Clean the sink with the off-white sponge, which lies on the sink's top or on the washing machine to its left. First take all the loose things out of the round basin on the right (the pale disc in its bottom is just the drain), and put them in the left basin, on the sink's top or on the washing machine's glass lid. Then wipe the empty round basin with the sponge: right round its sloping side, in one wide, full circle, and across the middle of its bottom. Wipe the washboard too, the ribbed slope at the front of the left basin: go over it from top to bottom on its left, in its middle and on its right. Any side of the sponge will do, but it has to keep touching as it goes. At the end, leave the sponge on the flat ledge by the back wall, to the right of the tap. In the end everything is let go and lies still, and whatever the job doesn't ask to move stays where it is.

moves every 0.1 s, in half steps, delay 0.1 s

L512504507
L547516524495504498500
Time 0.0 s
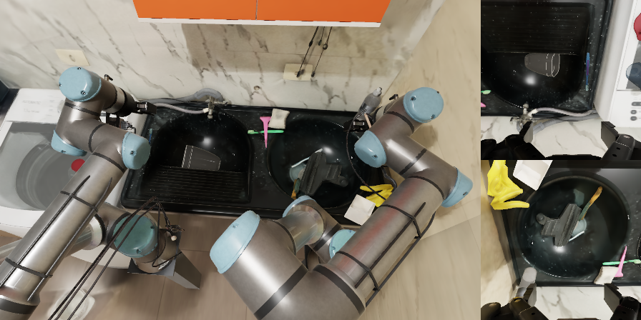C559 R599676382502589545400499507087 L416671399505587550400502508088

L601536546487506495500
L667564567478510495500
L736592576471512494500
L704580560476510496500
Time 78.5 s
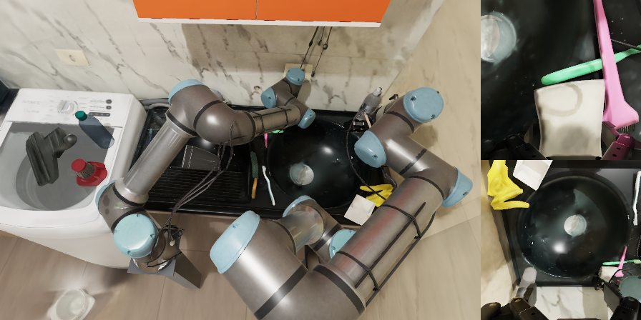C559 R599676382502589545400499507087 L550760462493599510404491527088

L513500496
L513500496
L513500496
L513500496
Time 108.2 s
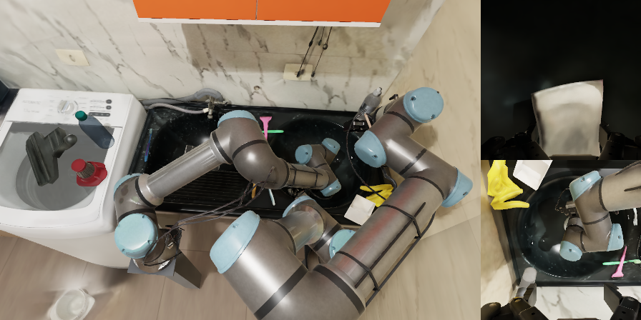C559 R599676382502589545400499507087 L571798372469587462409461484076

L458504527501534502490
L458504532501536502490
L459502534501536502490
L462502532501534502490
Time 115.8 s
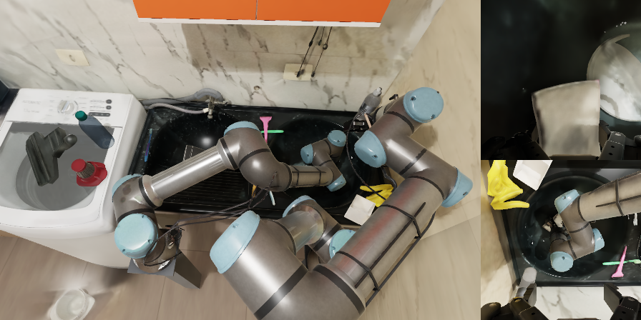C559 R599676382502589545400499507087 L610806403509599489442514580076

L524500495488502490490
L519502497491502491490
L515502499494502492490
L507492501497500495490
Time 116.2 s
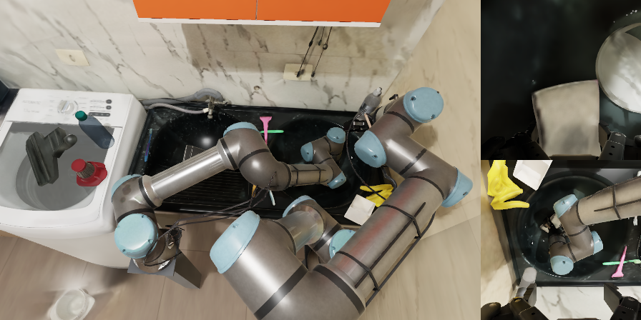C559 R599676382502589545400499507087 L613805402514598484444521580076

L499482503
L491472504
L487462504
L487462506
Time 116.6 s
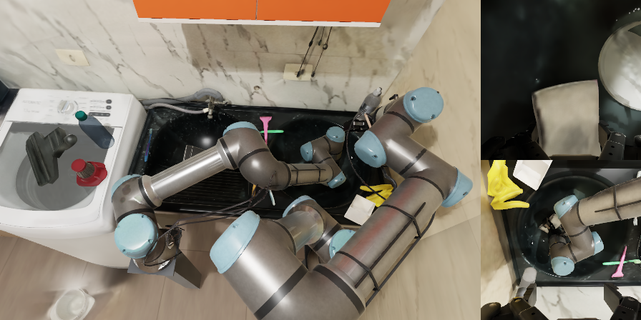C559 R599676382502589545400499507087 L614803402515597483444523580076

L489472505
L492482506
L494490505
L496496504
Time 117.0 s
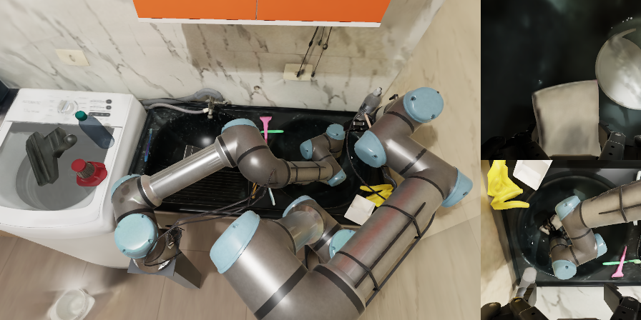C559 R599676382502589545400499507087 L613799402515597483444523580076

L496498504
L496500504
L497500504
L497500504
hold
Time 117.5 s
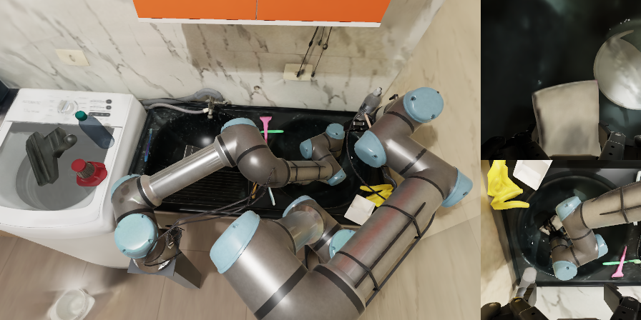C559 R599676382502589545400499507087 L612799402515597483444523580076

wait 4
L500498500
L494492501498496501490
L486482503497488504490
L473468504495480507490
L459454507491470509490
L444440510490460512490
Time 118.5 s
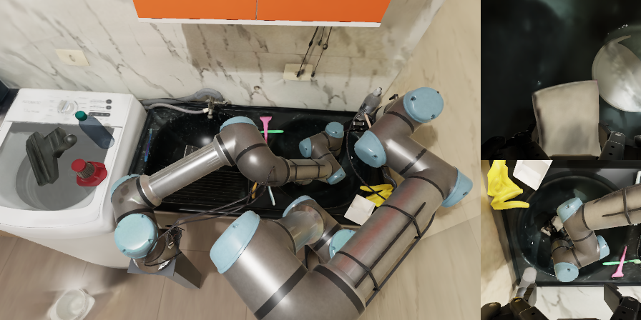C559 R599676382502589545400499507087 L611797403515597483441523577076

L431428509487452515490
L416416510486444518490
L402406508486436520490
L386396505485428523490
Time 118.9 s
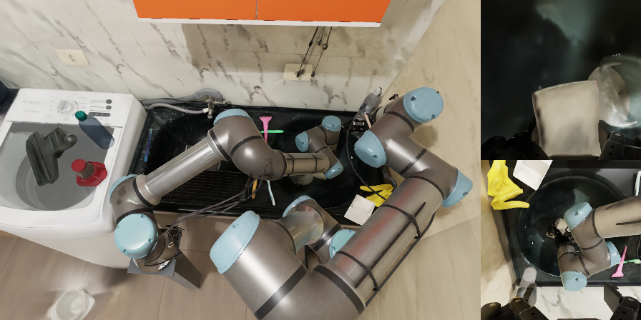C559 R599676382502589545400499507087 L603789404513597481426522563076

L373390500484422526490
L360384496483418529490
L347382488482412531490
L335382481483410533490
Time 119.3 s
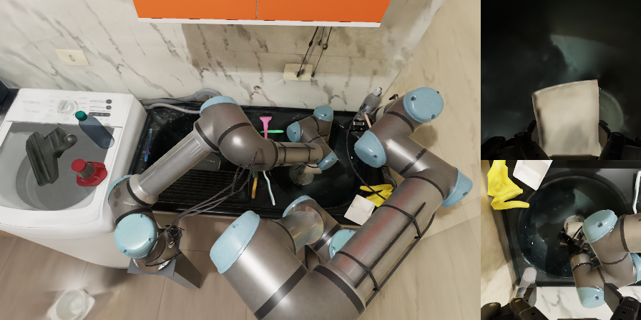C559 R599676382502589545400499507087 L586774405509597477406516531076

L322382474484406535490
L311384466485404537490
L303388459485402538490
L297394451484400539490
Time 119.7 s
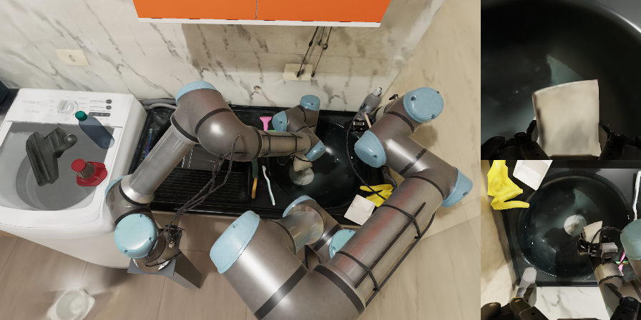C559 R599676382502589545400499507087 L568761402505596474400504497076

L293400442485400541490
L291408434486402540490
L292416426486404540490
L294426421489406541490
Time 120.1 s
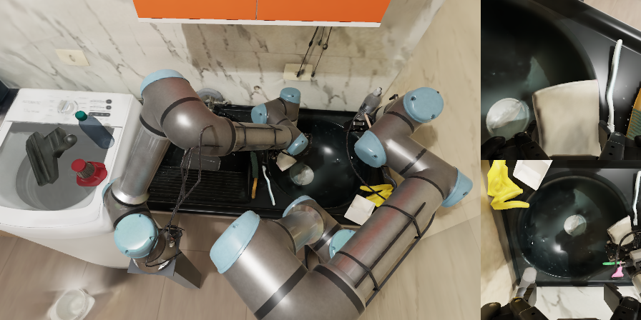C559 R599676382502589545400499507087 L543748396501595469410487458076

L298436417489408541490
L305444416489412541490
L313454414490416538490
L323462413492422538490
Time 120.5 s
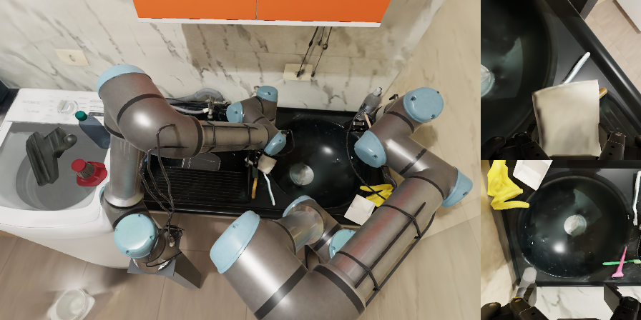C559 R599676382502589545400499507087 L519740386497593464436471429076

L336470416493428535490
L351476420494434532490
L367482425494440529490
L384488432494448525490
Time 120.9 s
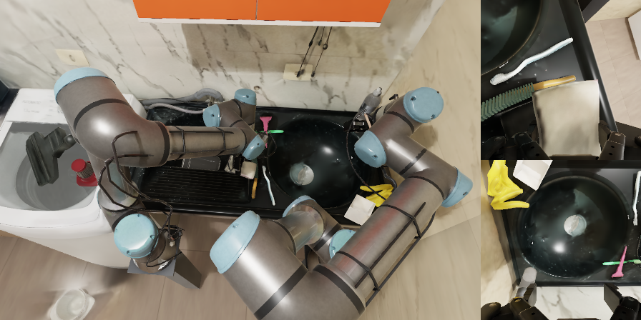C559 R599676382502589545400499507087 L499736376495592460466461414076

L404492440495456522490
L423496453495466518490
L446498467497476513490
L465498479497484508490
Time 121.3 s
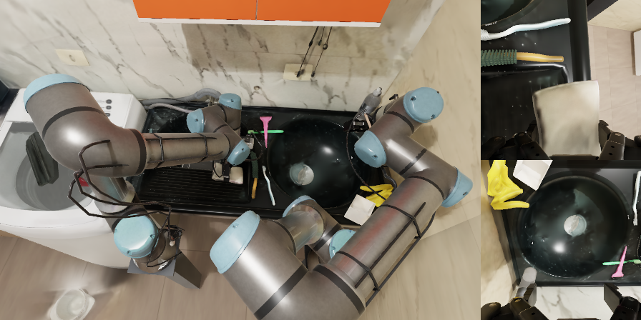C559 R599676382502589545400499507087 L487734369495590458487457411076

L480500487498490505490
L489500492499494503490
L496500496
hold
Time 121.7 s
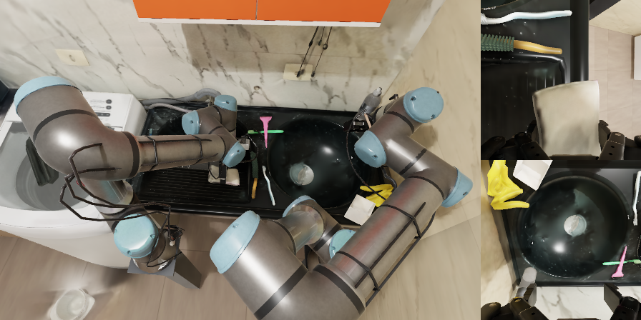C559 R599676382502589545400499507087 L483734367494590457493457410076

hold
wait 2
L500512500
L499524498
L497536499
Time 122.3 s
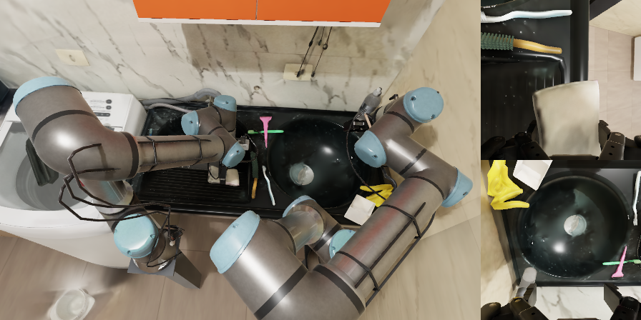C559 R599676382502589545400499507087 L483734367495590457493456410076

L496544497
L496548497
L496550497
L496550497
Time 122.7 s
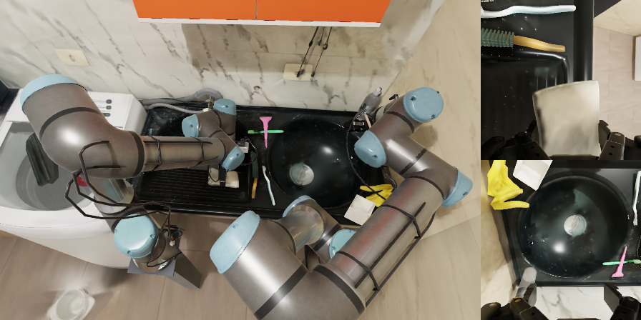C559 R599676382502589545400499507087 L483739367495590457493457410076

L496550497
L497540499
L497540499
L497542499
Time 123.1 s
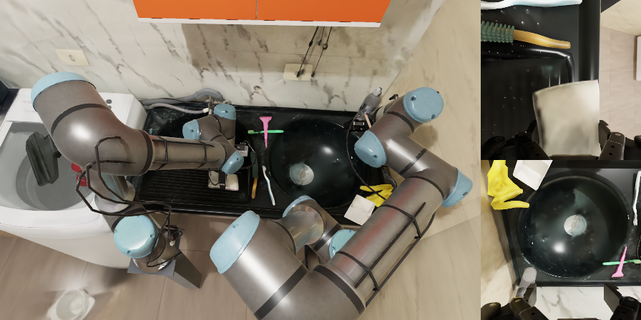C559 R599676382502589545400499507087 L483745366495590457493457410076

L496544497
L496548497
L495550498
L495550498
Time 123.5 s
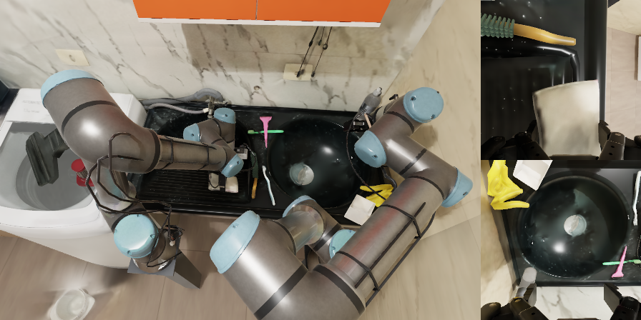C559 R599676382502589545400499507087 L482750366495590457493456410076

L495550498
L495546498
L495548498
L495548498
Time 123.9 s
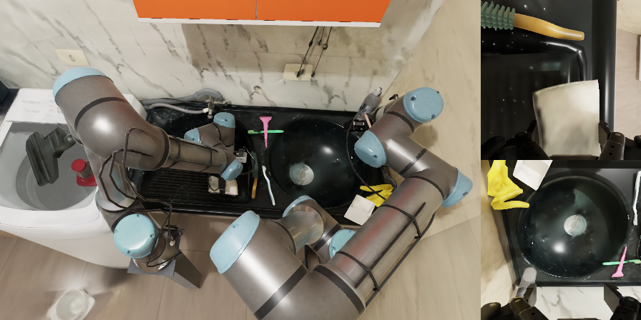C559 R599676382502589545400499507087 L482755366495590457493456410076

L495550498
L495550498
L496544497
L496540497
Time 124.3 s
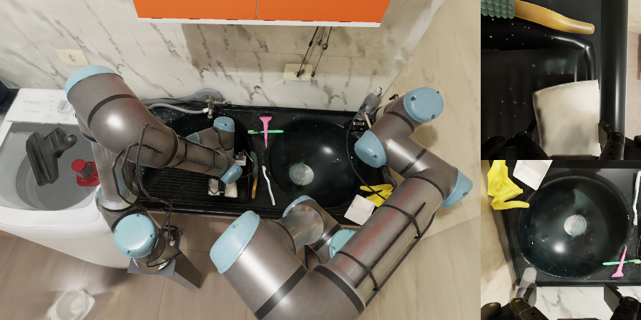C559 R599676382502589545400499507087 L481761366495590457493456410076

L498536496
L498532505
L500532513
L502528526
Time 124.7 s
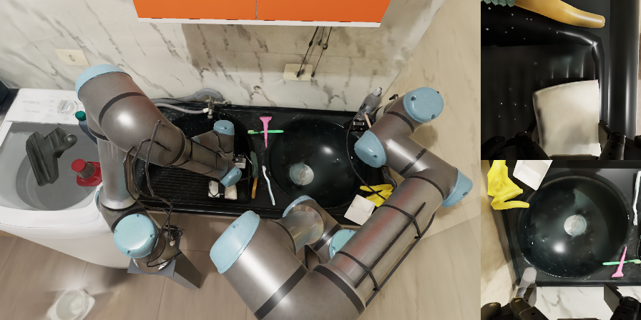C559 R599676382502589545400499507087 L481765365495590457493456410076

L502526535501502502490
L502524541
L503524543
L502524546
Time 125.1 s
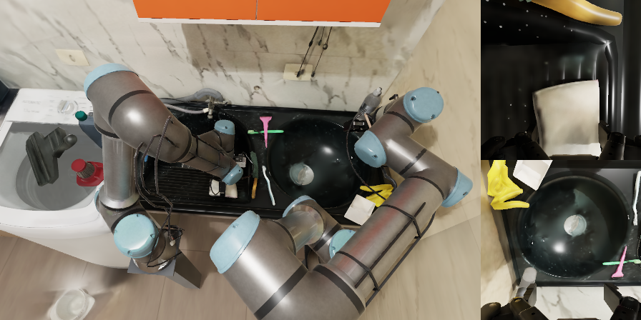C559 R599676382502589545400499507087 L481768369494590457493457410076

L502524546499502503490
L502524546
L502524544500502504490
L502524544
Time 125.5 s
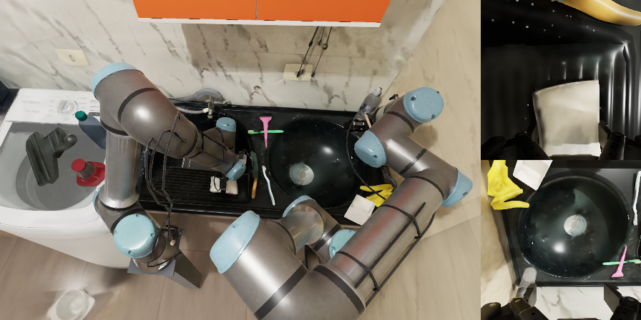C559 R599676382502589545400499507087 L482771374494590457493456410076

L502522544
L502524544
L502524546500502504490
L502524546
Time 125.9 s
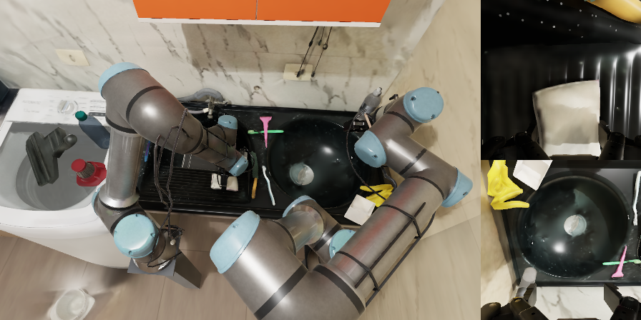C559 R599676382502589545400499507087 L482773379492590457493456410076

L502524546
L502524546
L502522544499502503490
L502522544
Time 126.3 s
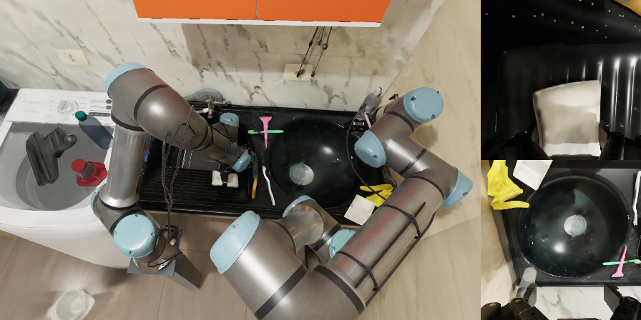C559 R599676382502589545400499507087 L482776385491590457494456410076

L502522544500504504490
L502522544
L502524544
L502524546
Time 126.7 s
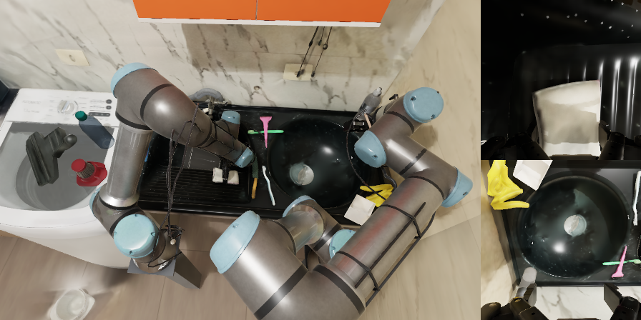C559 R599676382502589545400499507087 L483778390490590457493456410076

L502524546
L502524546501502502490
L502522544
L494508529
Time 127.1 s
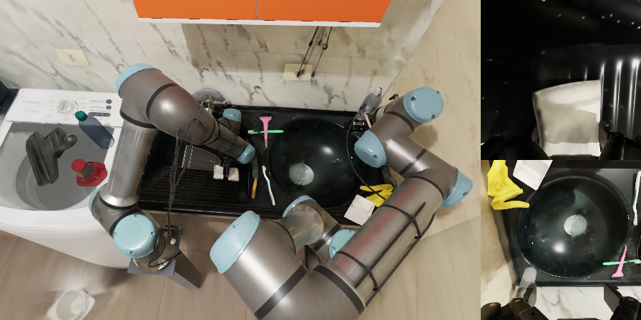C559 R599676382502589545400499507087 L483781395489590457493456410076

L488492517
L480478505
L482476500
L479476490
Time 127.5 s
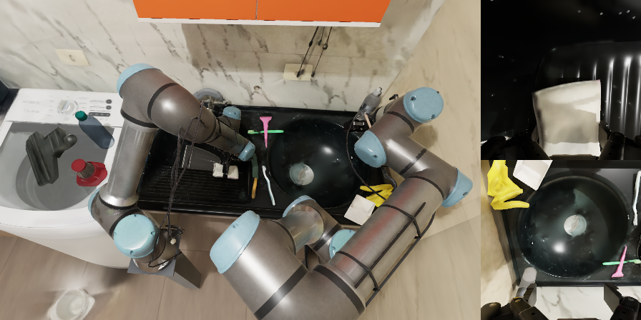C559 R599676382502589545400499507087 L482780398488590457493456410076

L478478482499498498490
L476480474500498496490
L474480470499496494490
L475480468500496491490
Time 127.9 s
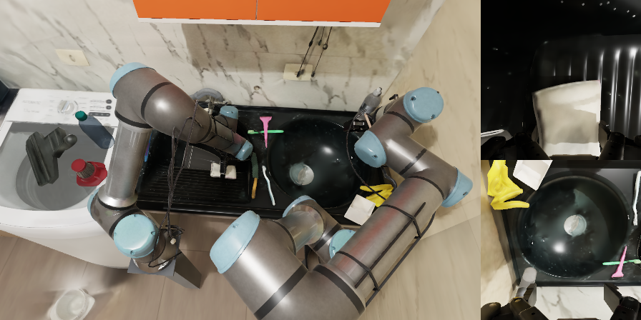C559 R599676382502589545400499507087 L479778396489590457493456410076

L472480467500496491490
L477484471499498494490
L477484471499498494490
L476482469499498494490
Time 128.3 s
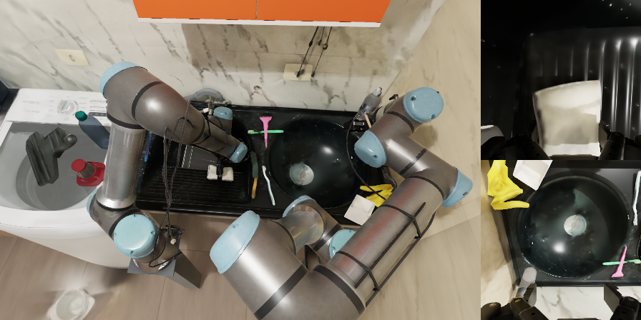C559 R599676382502589545400499507087 L476776392493590457493456410076

L475482468501498493490
L474480466500496491490
L474480466500496491490
L474480466500496491490
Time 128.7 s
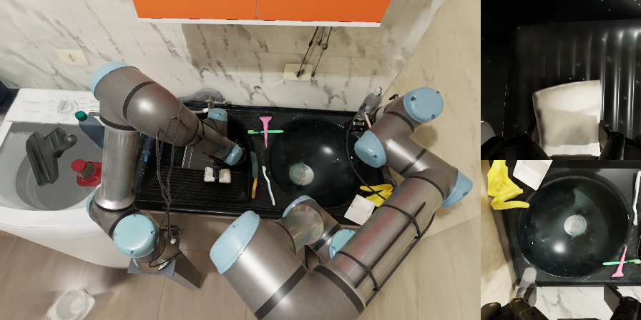C559 R599676382502589545400499507087 L473774388496590456493456410076

L477484471499498494490
L477484471499498494490
L476484469499498494490
L475482468500496491490
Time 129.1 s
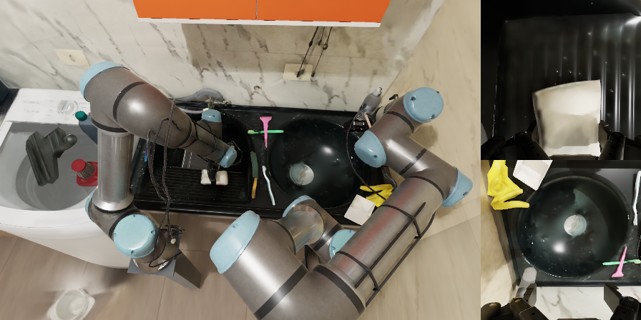C559 R599676382502589545400499507087 L470772384499590456493456410076

L474482466500496491490
L474480466500496491490
L474480466500496491490
L477484471499498494490
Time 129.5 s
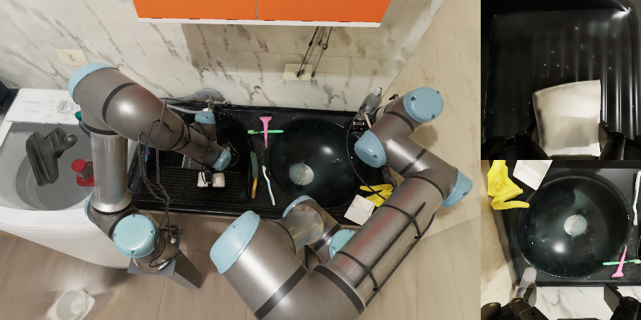C559 R599676382502589545400499507087 L467769380503590456493456410076

L477484471499498494490
L476484469499498494490
L475482468500498491490
L474482466500496491490
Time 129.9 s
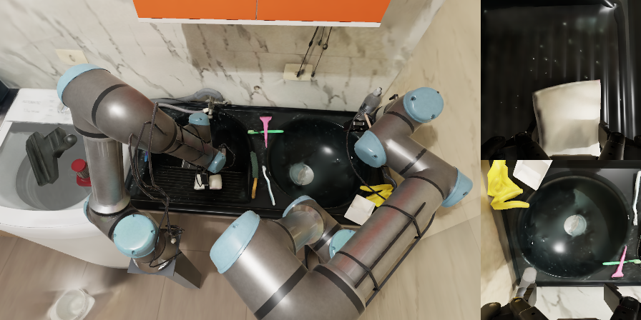C559 R599676382502589545400499507087 L464767376506589456493456410075

L474480466500496491490
L474480466500496491490
L477484471501498493490
L477494471
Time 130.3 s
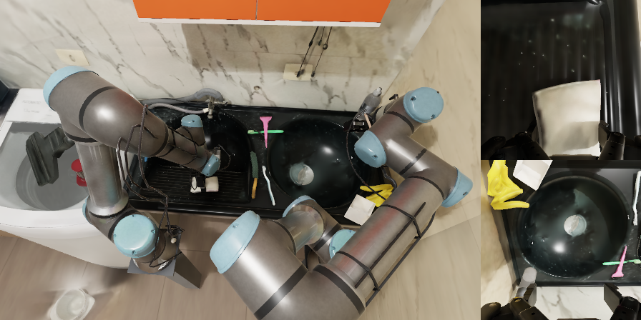C559 R599676382502589545400499507087 L461765372510589456493456410075

L475504472
L472512471
L478512478
L485516492
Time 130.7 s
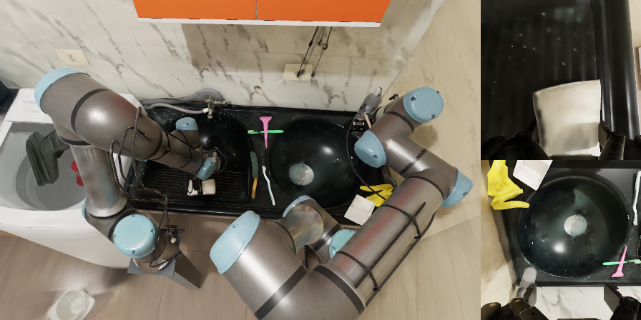C559 R599676382502589545400499507087 L458765369512589456493457410075

L492520506
L497522521
L500524531499500498490
L502524539
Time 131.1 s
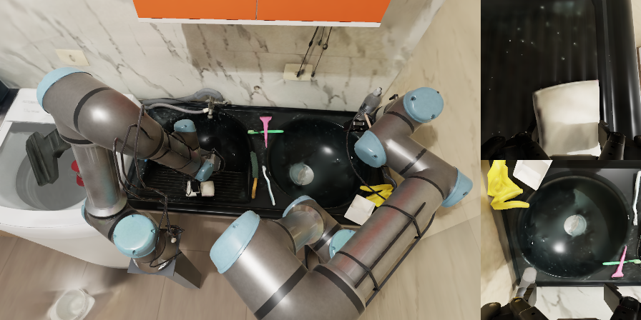C559 R599676382502589545400499507087 L457767369512589456493457410075

L503524543
L504524545499498498490
L504524545
L502524546
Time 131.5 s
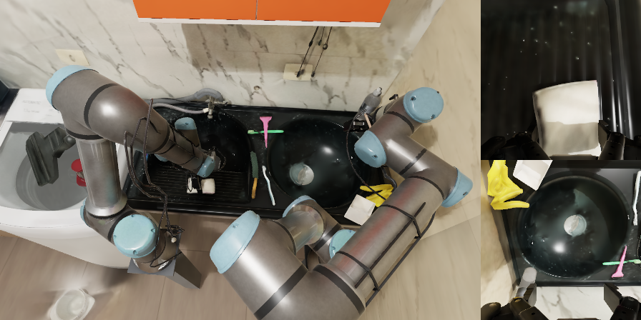C559 R599676382502589545400499507087 L458770374513589456493457410075

L502520537
L502520537499500498490
L502520537
L502520541500500496490
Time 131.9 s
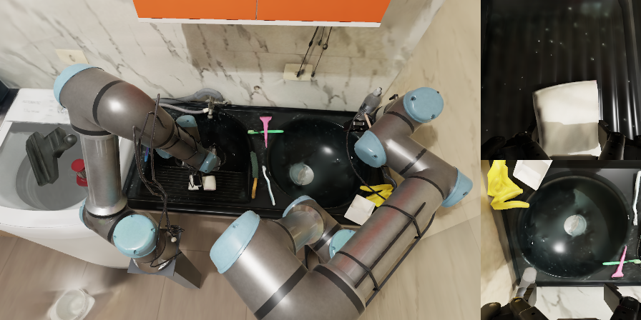C559 R599676382502589545400499507087 L458772378514589456493456410075

L503522543
L502522546
L502524546
L502524546499498498490
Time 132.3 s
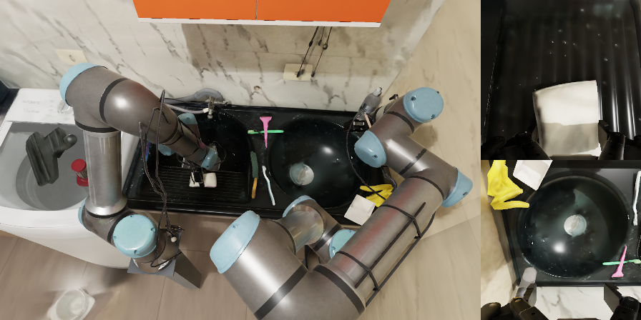C559 R599676382502589545400499507087 L459775384515588456493456410075

L502520537
L502520537
L502520537499500498490
L503520538
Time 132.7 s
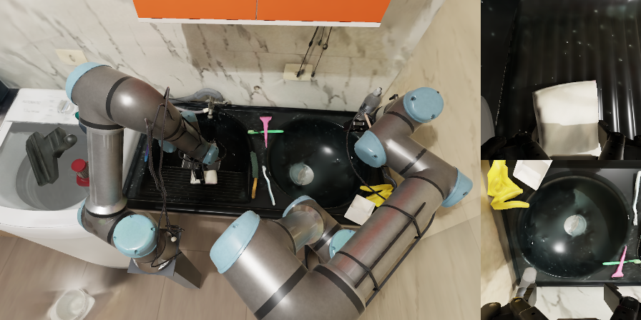C559 R599676382502589545400499507087 L459777388516588456493456410075

L502522541501500497490
L503522543
L502524546500498496490
L502524546
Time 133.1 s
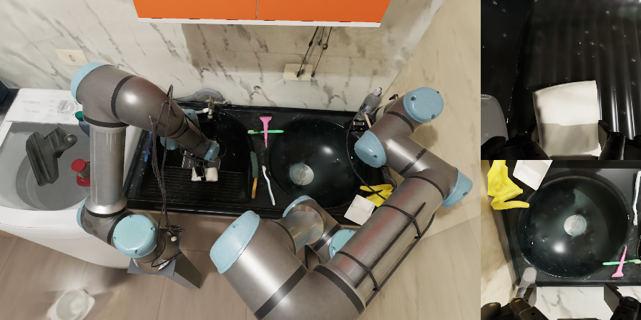C559 R599676382502589545400499507087 L459779393517588456493456410075

L502520537
L495504522
L487490511
L480478501
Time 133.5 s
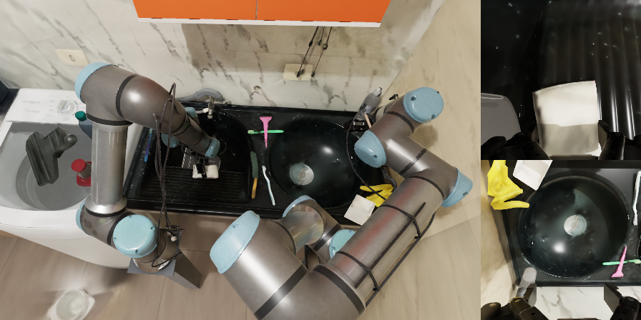C559 R599676382502589545400499507087 L460781397519588456493456410075

L481476498
L476476492
L471480487
L466484481
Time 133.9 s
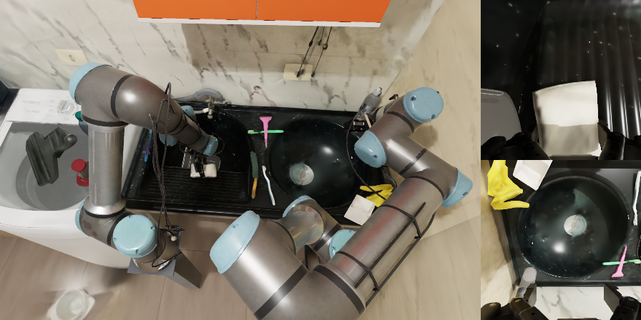C559 R599676382502589545400499507087 L457778397519588456493456410075

L463484478
L462486477
L459486476
L459486476
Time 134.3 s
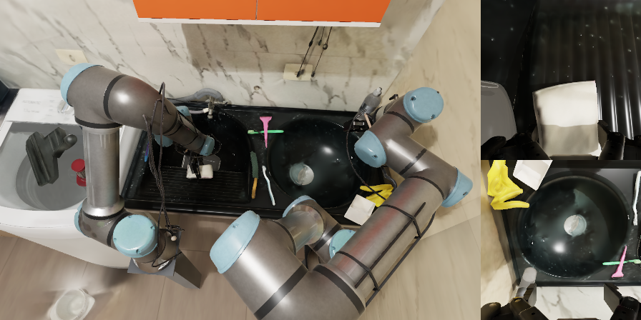C559 R599676382502589545400499507087 L453776395519588456493456410075

L462486477
L462486477
L461486475
L459486476
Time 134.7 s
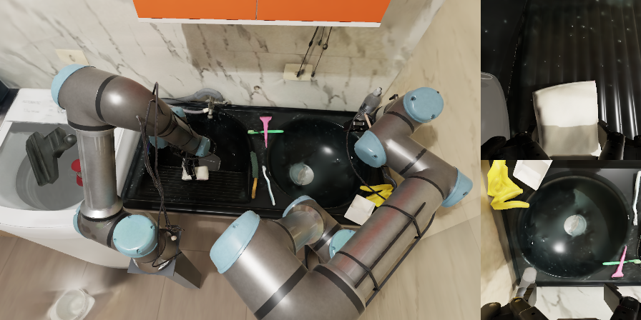C559 R599676382502589545400499507087 L449775392519588456493456410075

L459486476
L459486476
L459484476
L459484476
